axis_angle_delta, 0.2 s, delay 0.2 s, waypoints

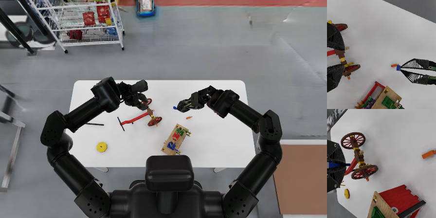R 502 -66 180, -4 71 -71, -100 2 8, 4. L 507 113 227, 8 -49 -87, -98 -18 0, 26. Camera 29 1 1346, 37 1 -93, 1 -100 -1

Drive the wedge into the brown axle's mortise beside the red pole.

right position: 1.3 5.0 0.8; rotation: 0.82 -0.18 0.55 8.9; gripper: 0.0
left position: 0.0 0.0 0.0; rotation: 0.34 0.31 -0.89 0.1; gripper: 2.7
